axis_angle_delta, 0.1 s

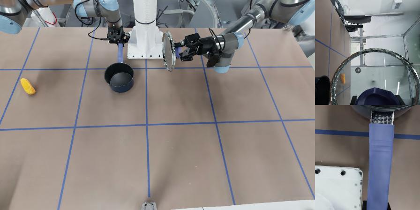R 85 -163 95, -17 0 -98, 0 -100 0, 31. L 363 127 314, 19 -98 0, -1 -1 100, 63. Camera 854 -1 808, -42 6 -91, 6 100 4

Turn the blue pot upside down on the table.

right position: 2.2 0.1 7.4; rotation: 0.93 0.10 0.34 0.2; gripper: 0.0
left rotation: 0.52 0.32 0.79 0.1; gripper: 2.2
